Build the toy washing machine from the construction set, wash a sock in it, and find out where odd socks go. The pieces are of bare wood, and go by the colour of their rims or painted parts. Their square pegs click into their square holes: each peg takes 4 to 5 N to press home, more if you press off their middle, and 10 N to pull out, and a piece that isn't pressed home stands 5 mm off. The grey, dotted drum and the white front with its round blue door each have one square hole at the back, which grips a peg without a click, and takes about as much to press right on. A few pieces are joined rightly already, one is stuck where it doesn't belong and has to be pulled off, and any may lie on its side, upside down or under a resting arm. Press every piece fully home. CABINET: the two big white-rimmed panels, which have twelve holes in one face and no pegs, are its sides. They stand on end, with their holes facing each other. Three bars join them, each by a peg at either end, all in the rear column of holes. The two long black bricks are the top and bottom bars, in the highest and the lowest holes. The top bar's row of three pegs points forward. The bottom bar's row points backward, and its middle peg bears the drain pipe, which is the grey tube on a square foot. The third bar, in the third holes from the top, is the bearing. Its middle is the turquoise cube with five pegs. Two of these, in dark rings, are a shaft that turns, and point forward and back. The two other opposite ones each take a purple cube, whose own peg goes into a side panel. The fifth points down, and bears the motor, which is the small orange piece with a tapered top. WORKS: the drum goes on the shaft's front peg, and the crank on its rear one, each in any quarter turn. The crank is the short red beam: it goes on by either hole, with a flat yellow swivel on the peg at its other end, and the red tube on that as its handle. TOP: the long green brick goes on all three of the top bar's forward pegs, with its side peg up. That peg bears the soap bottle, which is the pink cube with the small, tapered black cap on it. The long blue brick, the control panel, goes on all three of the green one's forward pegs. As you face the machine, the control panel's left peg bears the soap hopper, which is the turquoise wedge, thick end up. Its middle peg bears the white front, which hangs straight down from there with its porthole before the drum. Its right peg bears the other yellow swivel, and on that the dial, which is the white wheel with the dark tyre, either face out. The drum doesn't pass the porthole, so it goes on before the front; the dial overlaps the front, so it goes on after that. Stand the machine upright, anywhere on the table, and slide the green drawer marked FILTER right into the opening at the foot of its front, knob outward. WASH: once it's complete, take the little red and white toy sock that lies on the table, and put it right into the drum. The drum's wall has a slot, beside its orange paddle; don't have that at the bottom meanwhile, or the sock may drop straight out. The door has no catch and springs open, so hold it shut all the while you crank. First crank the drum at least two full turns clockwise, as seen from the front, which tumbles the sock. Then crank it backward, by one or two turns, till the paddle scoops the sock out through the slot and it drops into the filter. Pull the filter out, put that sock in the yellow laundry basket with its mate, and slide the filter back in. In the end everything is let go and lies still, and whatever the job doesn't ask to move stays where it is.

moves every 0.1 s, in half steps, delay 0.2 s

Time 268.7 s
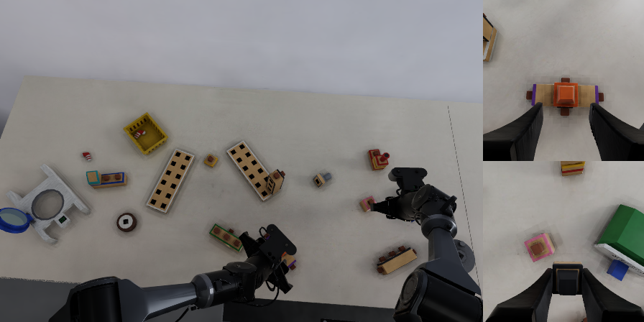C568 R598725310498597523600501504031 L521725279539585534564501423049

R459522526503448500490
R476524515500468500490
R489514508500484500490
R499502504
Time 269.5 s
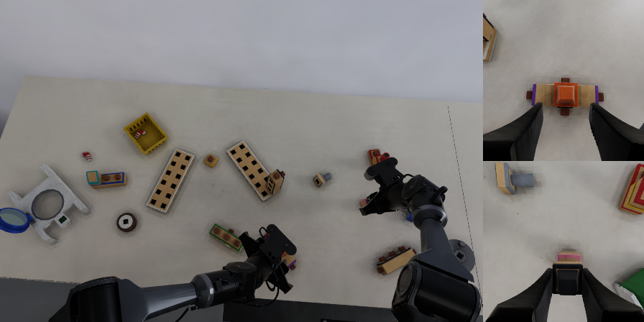C568 R589727315489597522591501542031 L521725279539585534564501423049

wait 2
R500504503501502499490
R501510504501506499490
R501514504
R499518499
R499516496
R496514493
R496510493
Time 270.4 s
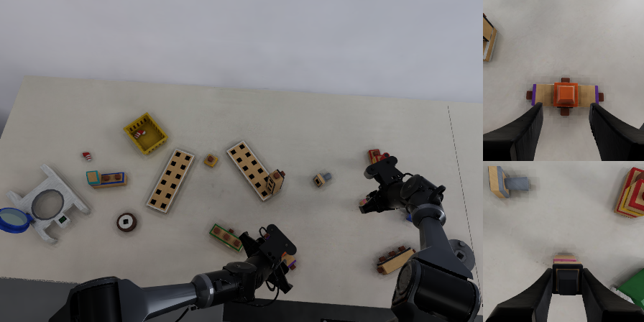C568 R589728317490597524591499541031 L521725279539585534564501423049

R496508493
R497508494
R497508494
R497506494
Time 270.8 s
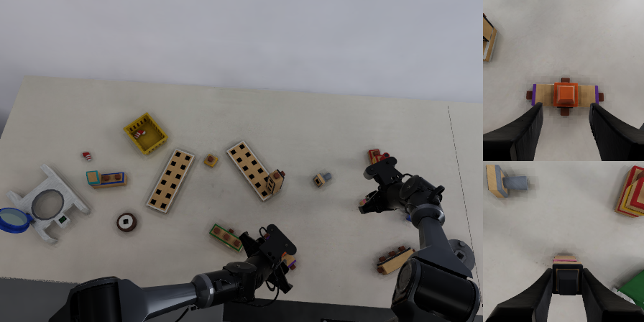C568 R589729317490597524591499541031 L521725279539585534564501423049

R497504494
R497504494
R499504496
R499504496
hold
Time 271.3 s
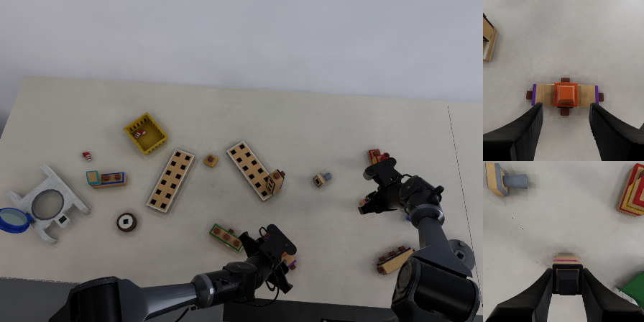C568 R589729316490597523591499541031 L521725279539585534564501423049

hold
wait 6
R503498497501500501490
R507498496
R506498497
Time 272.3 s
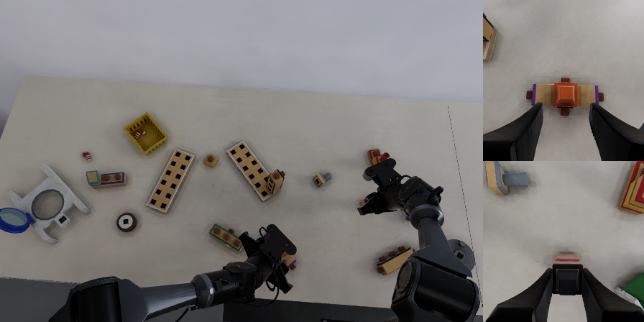C568 R589730316490597523591500540031 L521725279539585534564501423049

R506500497
R506500497
R506502497
R507502499
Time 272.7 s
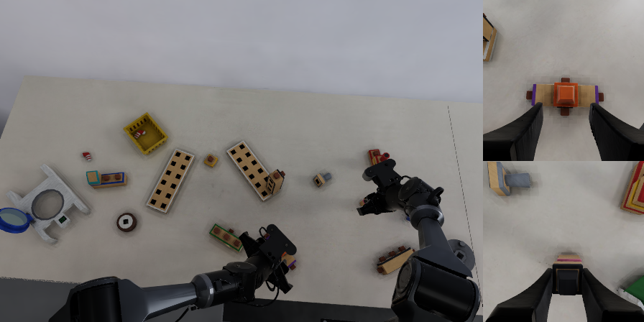C568 R588730316489597523591501540031 L521725279539585534564501423049

R507502499
R507502499
R507504499
R507506499
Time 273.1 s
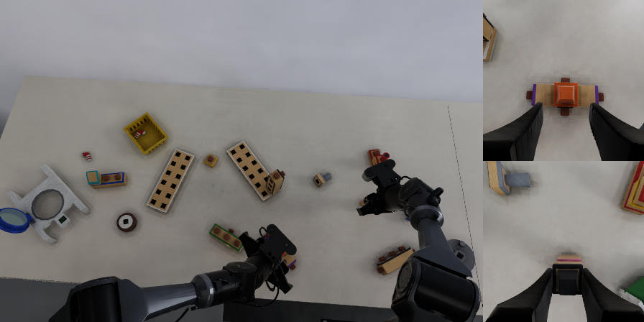C568 R588730316489597524591501540031 L521725279539585534564501423049

R506508497
R506506497
R504506496
R504506496
R506506494
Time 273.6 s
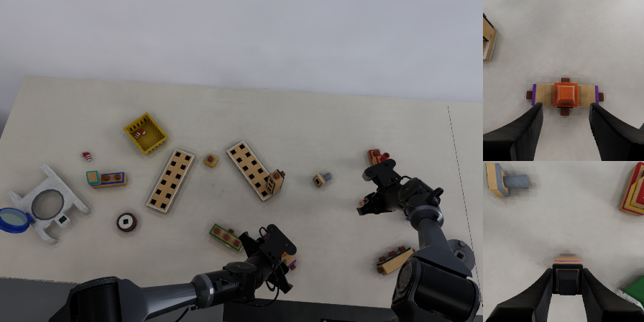C568 R589730316489596525591500540031 L521725279539585534564501423049

R506506494
R506506494
R504506496
R504506496
R503506494
R504506496
R504506496
R504506496
R504506496
R504506496
R503506494
R503506494
R501506496
R501506496
R501506496
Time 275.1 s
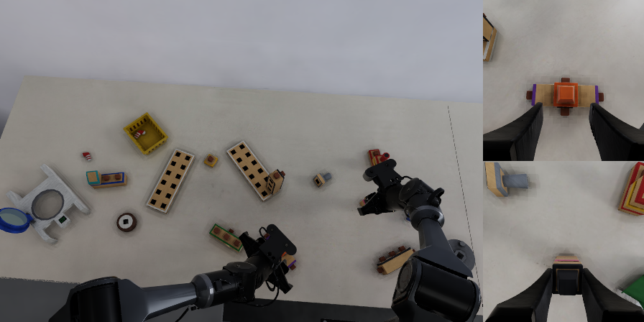C568 R589730316489596525591500540031 L521725279539585534564501423049

R497492497
R494478500497498500490
R496466499
R499456501
R500458506
R500464508
R500476508504500496490
R501484510506500494490
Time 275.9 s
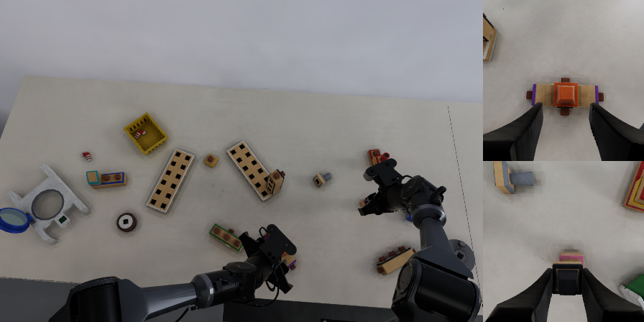C568 R588728315487597521591503541031 L521725279539585534564501423049

R501486510504498496490
R500486511506498497490
R497486508506498497490
R497486508
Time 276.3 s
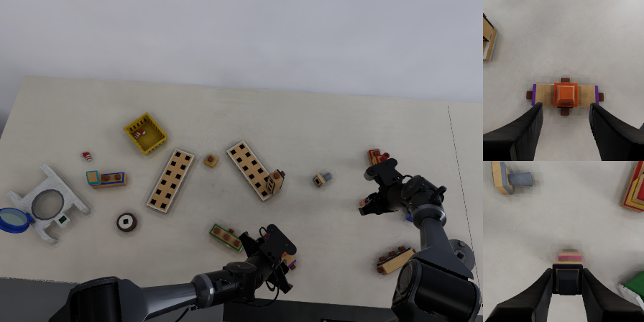C568 R589728315488597521591503540031 L521725279539585534564501423049

R498486507
R497484508
R497484508
R497484508
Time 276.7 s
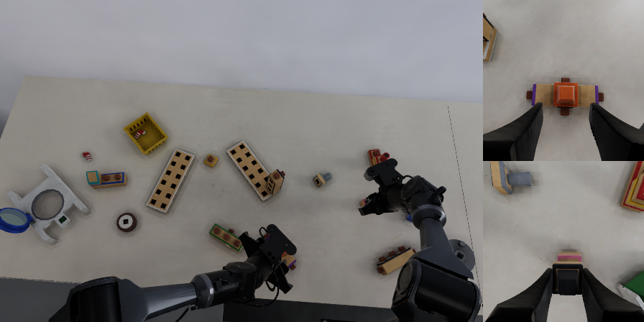C568 R589728315488597522592502540031 L521725279539585534564501423049

R497484508
R497484508
R498484507
R500486506
R500490506
R501492504
R500492503
R501492504
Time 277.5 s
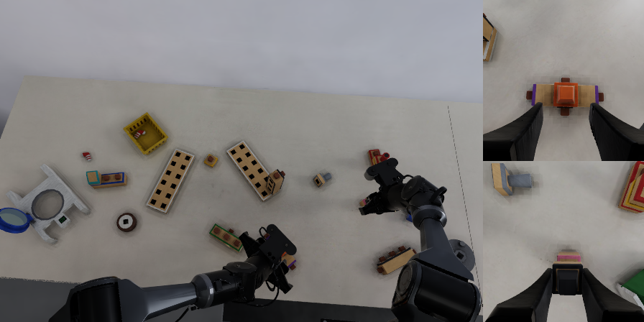C568 R589728315489597522592501540031 L521725279539585534564501423049

R500492506
R499492504
R500492503
R501492504
R500492503
R499492504
R500492506
R501492504
R500492503
R500492503
R500500506
R500506506
R500508506
R499508504
R496510501
R494510500
R496510499
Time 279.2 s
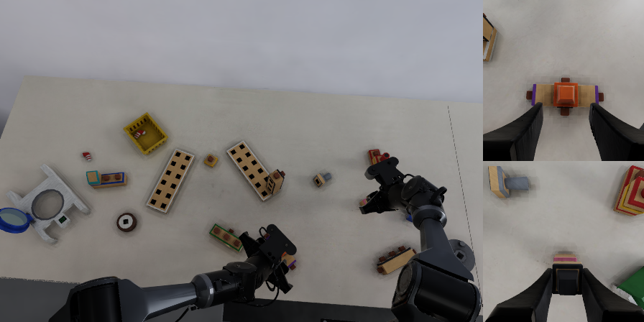C568 R589727316490596524591499540031 L521725279539585534564501423049

R496510499
R496510499
R496508499
R496508499
R496508499
R496508499
R496508499
R496508499
R496506499
R496502499
hold
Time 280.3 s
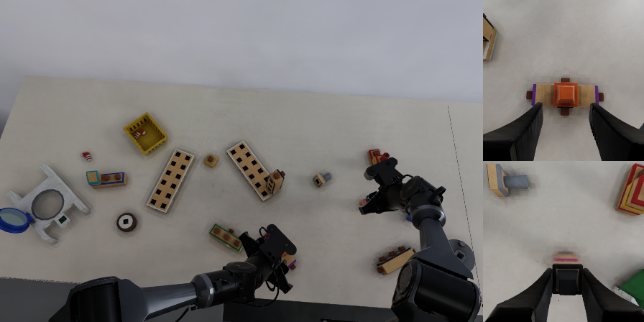C568 R589729316490597524591500541031 L521725279539585534564501423049

hold
hold
R499502499
R499506499500504500490
R500506500
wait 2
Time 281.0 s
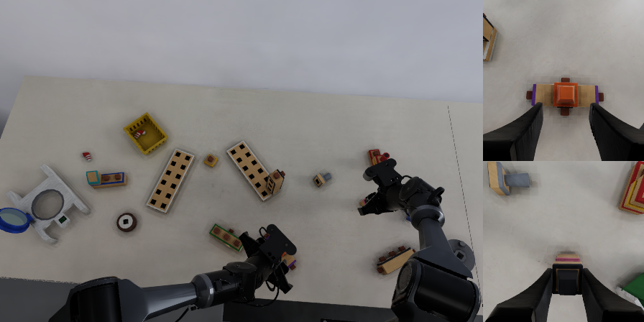C568 R589729316489597523591500541031 L521725279539585534564501423049

R500504500
R500504500
R500504500
R500506500
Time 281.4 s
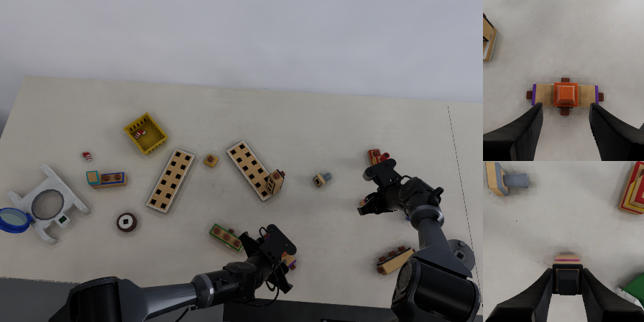C568 R589730316490597524592500540031 L521725279539585534564501423049

R501506499
R500506500
R500506500
R500504500
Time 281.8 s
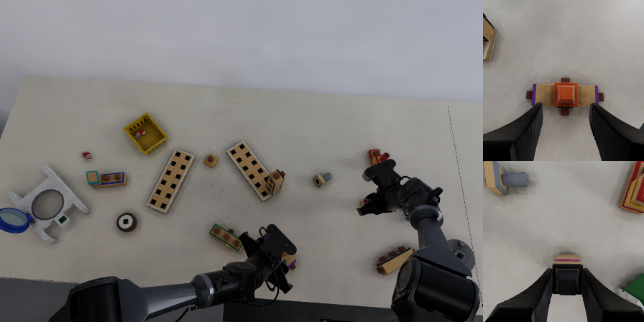C568 R589730316490597524592500540031 L521725279539585534564501423049

hold
hold
hold
R497512491496500501490
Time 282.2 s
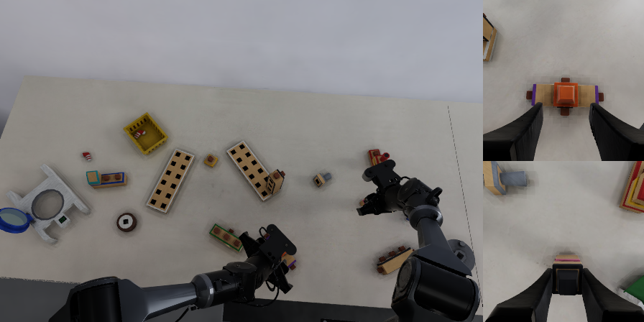C568 R589731316490597524592500539031 L521725279539585534564501423049

R496522484494500503490
R497518486
R495522483494498503490
R493528479490498504490
R490530476489498505490
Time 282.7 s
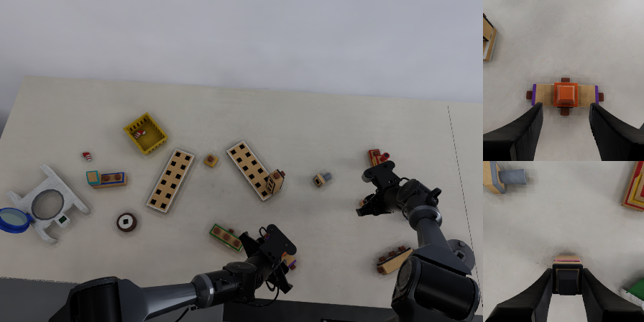C568 R589732315490597524592500539031 L521725279539585534564501423049

R492528477489498505490
R490528476489498505490
R489534472489498505490
R489538469487498507490
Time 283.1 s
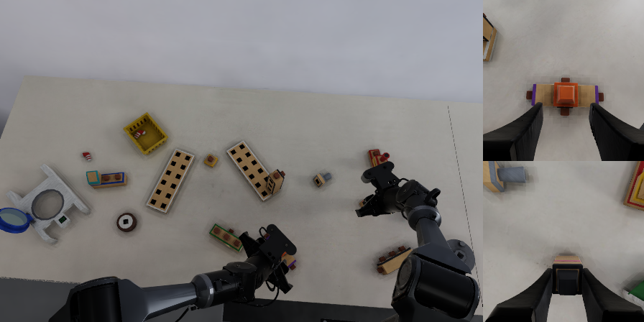C568 R589733315490597523592500539031 L521725279539585534564501423049

R486542466486498508490
R486542466484498507490
R486540469486498505490
R486540469486498505490
R488540467484498507490
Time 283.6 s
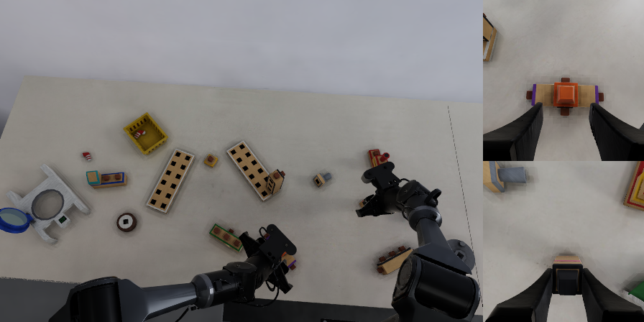C568 R589733315489597524592501539031 L521725279539585534564501423049

R489540469486500505490
R489540469486500505490
R489540469484498507490
R489540469484500507490
R488540467486498505490
R486540466484498507490
R488540467484498507490
R496520484493500504490
R501500501500500500490
R503496503501500499490
R504490507504500499490
R504492507
R503494506
R504494504504500499520
R504494504504500499520
R504494504503500497516
R503494503
R501494501
R504494501
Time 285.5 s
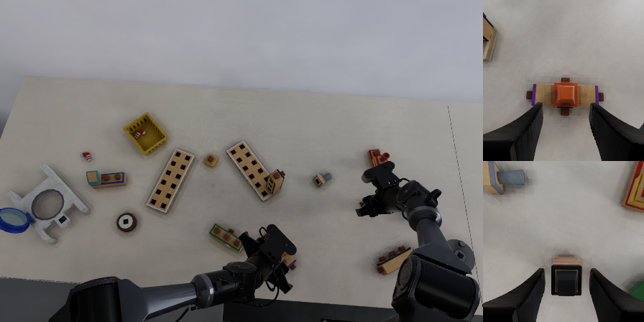C568 R589733316489596525592500539049 L521725279539585534564501423049

R506494500
R506494500
R504494501
R503494500
R504494501
R504494501
R504494501
R506494500
R506494500
R504494501
R503494500
R504494501
R506494500
R506494500
R504494501
R503494500
R504494501
R504494501
R506494500
R506494500
R504494501
R503494500
R503494500
R504494501
R506494500
R506494500
R507462490500498500507
R510428482500498500507
R496424493499476493500
R482432507496454487500
R469460525495434480500
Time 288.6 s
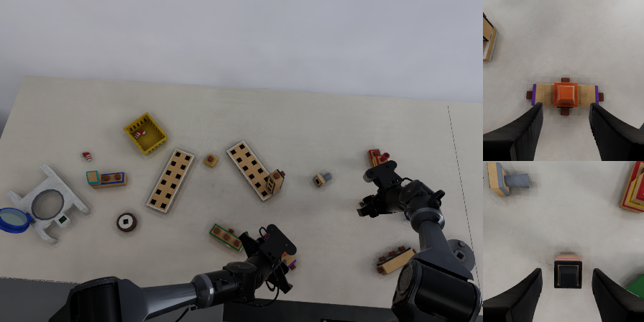C568 R588728315488596525592501540055 L521725279539585534564501423049

R458480535495422477500
R454494539493416476500
R453502537492416477500
R451506536492416477500
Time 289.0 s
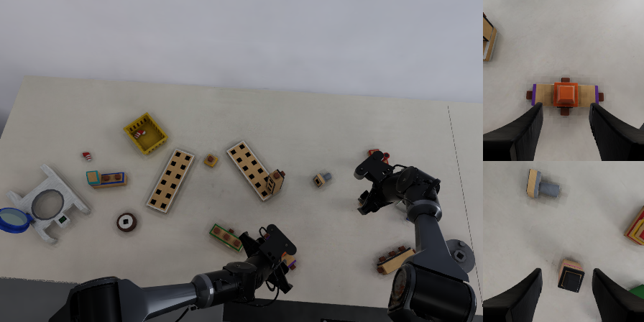C568 R583722319489598519574495568055 L521725279539585534564501423049

R450506535492416477500
R449506533492416477500
R447508532492414477500
R446508530493416479500
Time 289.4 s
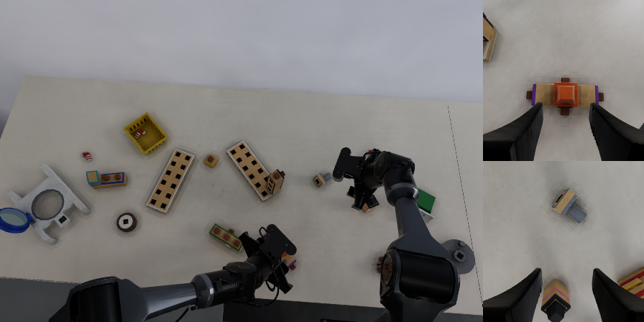C568 R574724325493599512535491593055 L521725279539585534564501423049

R446508527493418479500
R450506523492424480500
R453506521493430482500
R460504516495440483500
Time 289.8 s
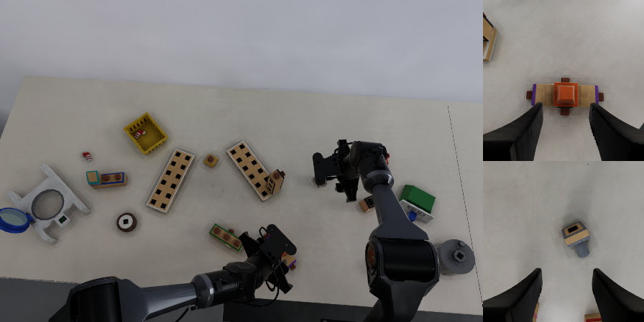C568 R564727330498600507489493599055 L521725279539585534564501423049

R466504514495446483500
R481500510496464487500
R496496504497480491500
R504492501499492496500
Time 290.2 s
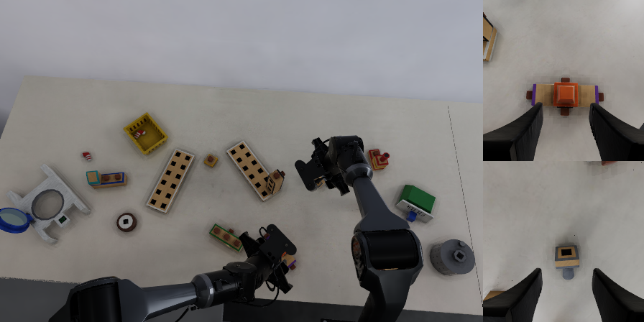C568 R556729333504600505457497590055 L521725279539585534564501423049

R510492502
R510492502
R510492502
R510492502
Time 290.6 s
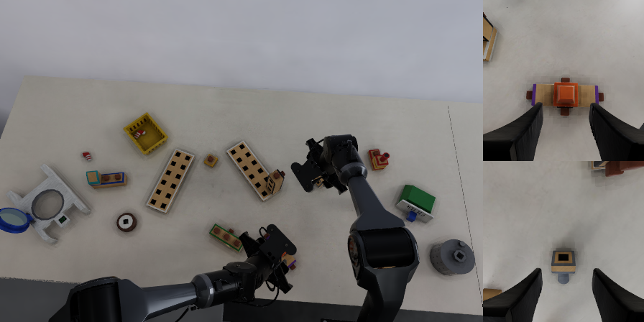C568 R554729333505600504453498588055 L521725279539585534564501423049

R510492502
R508494500
R507496499
R506498500
R506498500
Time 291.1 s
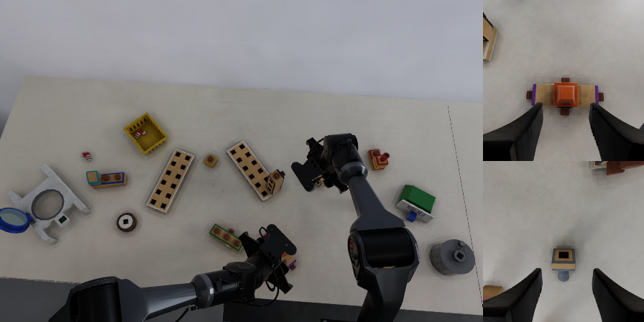C568 R555728333505600504452499588055 L521725279539585534564501423049

R504498501
R504498501
R504498501
R503498500
R504500499
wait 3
R508518500
R514534500499502499500
R516544499
R511546500
R506538500
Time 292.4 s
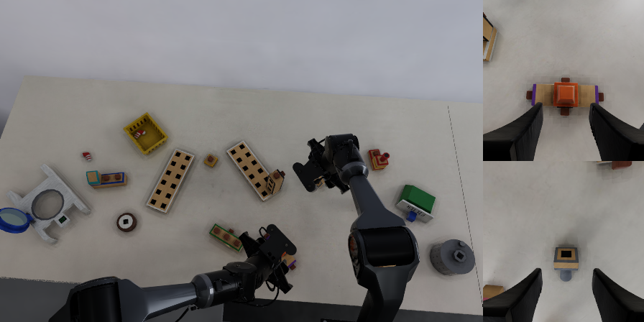C568 R556730333506600503452500588055 L521725279539585534564501423049

R503528500
R503524500
R503522500
R503522500
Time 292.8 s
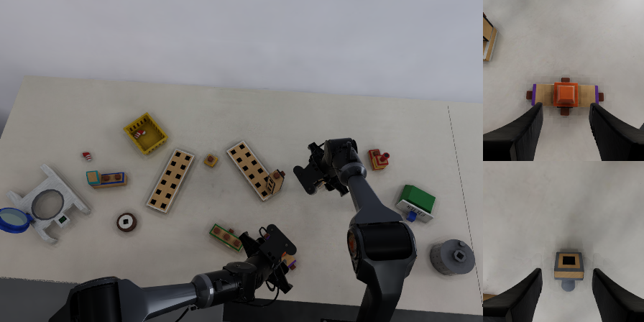C568 R557736333506600502452501588055 L521725279539585534564501423049

R501522499
R501520499
R501520499
R501516499
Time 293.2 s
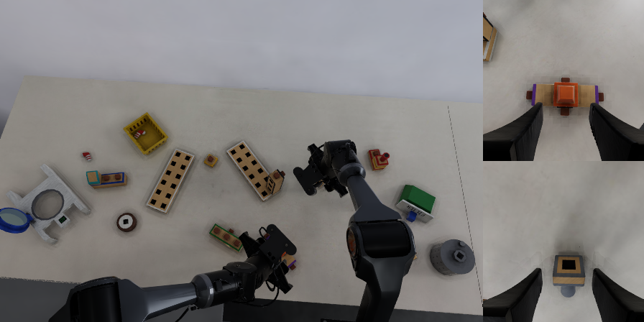C568 R557738333506600503452501588055 L521725279539585534564501423049

R501512499
R501508499
R501506499
R501506499
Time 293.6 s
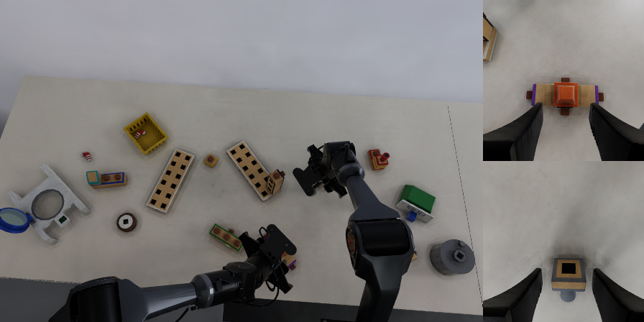C568 R558740333506600503452501588055 L521725279539585534564501423049

R500506497
R500506497
R500506497
R500504500
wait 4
R500502500500502500460
R500500500500502500460
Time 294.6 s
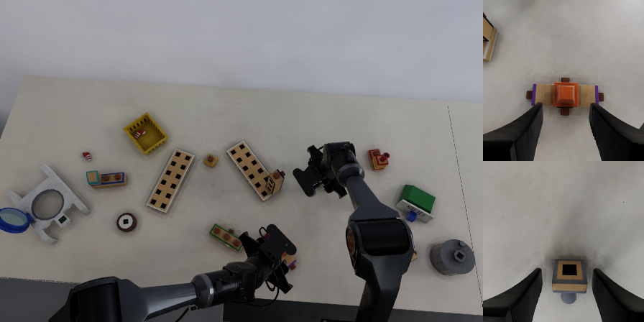C568 R558740333506600502452501588055 L521725279539585534564501423049

R500500500500500500460
R500500500500500500470
R500500500500500500470
R500500500500502500470
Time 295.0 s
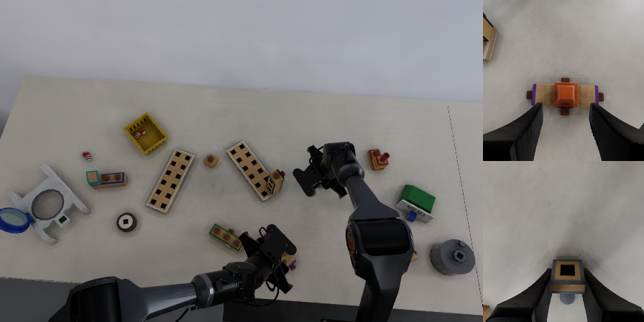C568 R558740333506600502452501588031 L521725279539585534564501423049

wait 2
R500472497500510503490
R499444496500518503490
R500448492500538503490
R499458490501554504490
R500474489501568504490
R500484486501576504490
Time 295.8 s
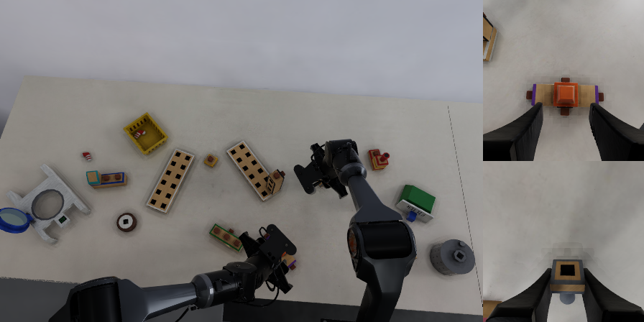C568 R558736332507600501463502593031 L521725279539585534564501423049

R499484482501582504490
R499484479501584504490
R499484476499584504490
R496486476499584504490
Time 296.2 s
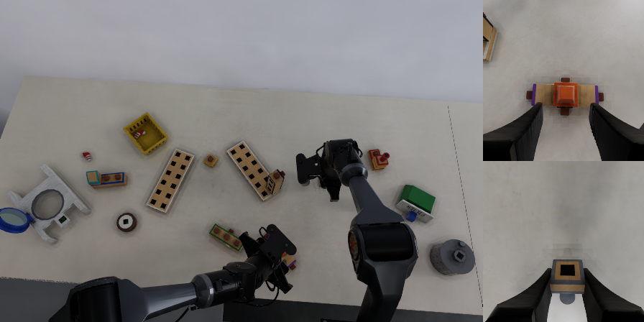C568 R559735331506600499503501600031 L521725279539585534564501423049

R495488474500586503490
R495488474500586503490
R492488474500584503490
R492488474500582503490
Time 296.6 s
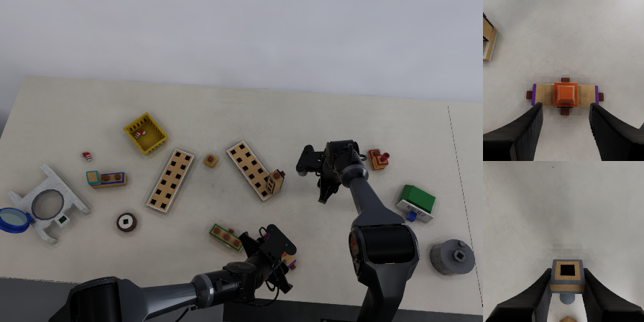C568 R560735327505600496548501588031 L521725279539585534564501423049

R490488476499576501490
R490488479500572500490
R489508483500560500490
R486528486501548501490
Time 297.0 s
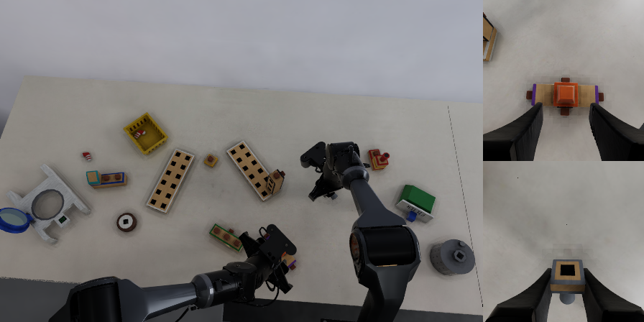C568 R560735324504600494581500559031 L521725279539585534564501423049

R487530493501528501490
R489528497501514501490
R489518500501506501490
R490512501
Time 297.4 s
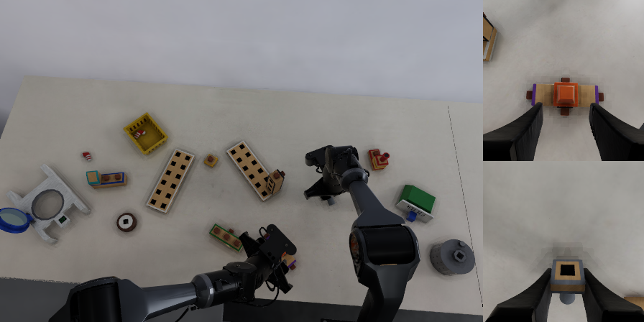C568 R560738321503600493593500537031 L521725279539585534564501423049

R490508501
R490504498
R490502498500502503520
R490500498500502503520
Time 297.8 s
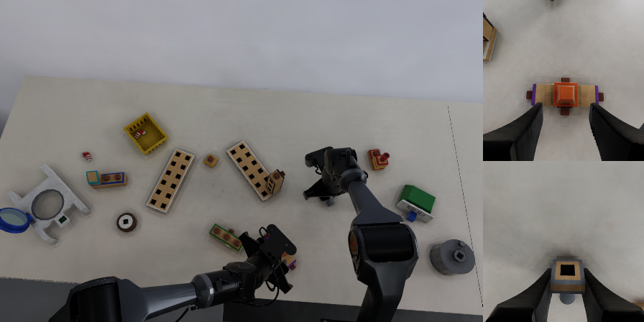C568 R560740322503600493593500536031 L521725279539585534564501423049

R489500500500500503516
R489500500
R489500500
R489500500
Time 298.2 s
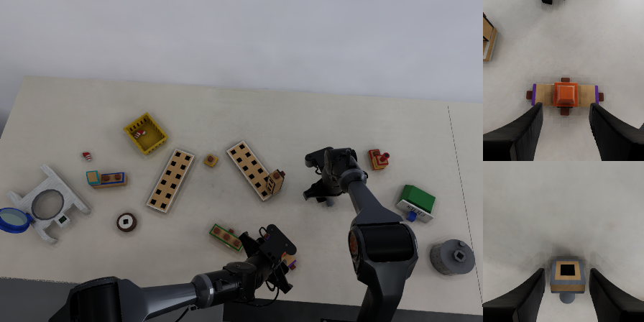C568 R560740322503600493593500536049 L521725279539585534564501423049

R489500500
R492500500
R494500500
R494500500
hold
